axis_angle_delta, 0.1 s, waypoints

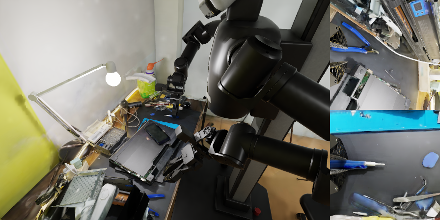R 267 -171 18, 1 0 -100, -1 -100 0, 16. L 190 303 100, 63 35 -69, 36 -92 -14, 22. Camera 85 662 717, 23 -76 -61, -96 -29 0

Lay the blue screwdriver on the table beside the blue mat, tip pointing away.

right position: -0.2 0.0 -0.2; rotation: -0.15 0.79 0.59 0.2; gripper: 0.0
left position: 0.1 0.0 0.1; gripper: 2.3
